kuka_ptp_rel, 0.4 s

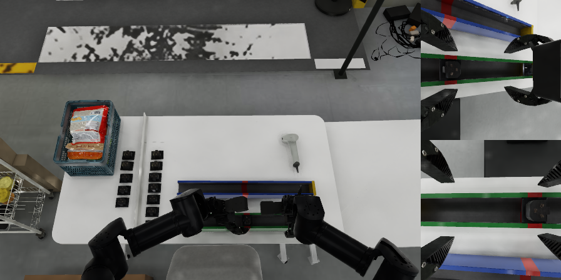R joints -27 -52 60 -105 26 47 66, 350 -283 49, 0 1 -100, 100 -2 0, 94. L joints -44 21 -77 -89 16 38 -33, 355 -129 79, -2 -61 -79, -100 3 0, 71. Camera 70 6 1362, 45 0 -90, -4 -100 -1

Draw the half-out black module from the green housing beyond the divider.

R: PTP_REL {A1 0.23, A2 -0.17, A3 -0.21, A4 0.64, A5 -0.32, A6 -0.78, A7 -0.45}
R: GRIP(93.6)
L: PTP_REL {A1 -0.07, A2 -0.74, A3 -0.01, A4 0.54, A5 -0.06, A6 0.15, A7 0.03}
L: GRIP(72.1)
